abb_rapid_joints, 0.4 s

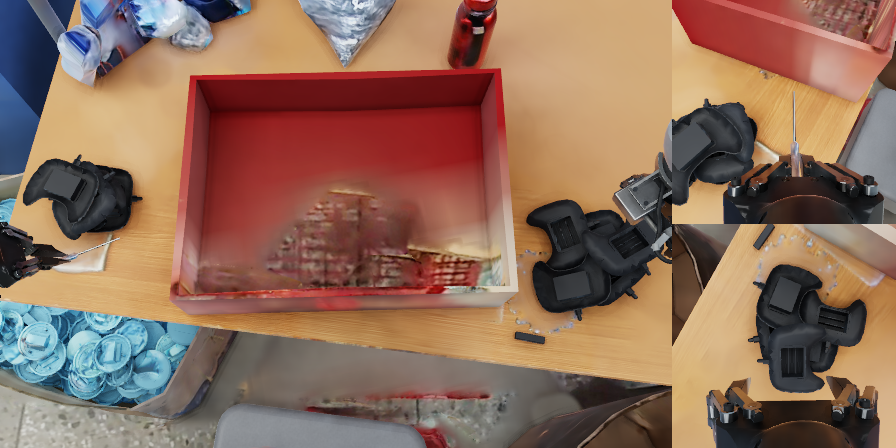R joints -94 -51 40 84 25 25 -65, 493 -446 185, 3 -19 -98, 81 58 -9, 84. L joints 44 25 9 -104 -61 9 55, 356 415 124, 25 -43 -87, -86 -51 0, 9. Camera 117 -37 1135, 33 4 -94, 13 -99 0
T_ROB_R: MoveAbsJ [-94.1,-50.9,40.2,83.8,25.0,25.4,-64.5], vmax, fine, tool0;
T_ROB_R: g_MoveTo 83.8;
T_ROB_L: MoveAbsJ [43.8,25.4,9.0,-104.0,-60.6,8.7,54.8], vmax, fine, tool0;
T_ROB_L: g_MoveTo 8.8;

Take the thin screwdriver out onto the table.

T_ROB_R: MoveAbsJ [-98.5,-49.9,40.1,85.6,21.3,22.0,-58.8], vmax, fine, tool0;
T_ROB_R: g_MoveTo 84.4;
T_ROB_L: MoveAbsJ [46.2,20.8,11.3,-103.4,-57.4,6.9,50.3], vmax, fine, tool0;
T_ROB_L: g_MoveTo 0.0;
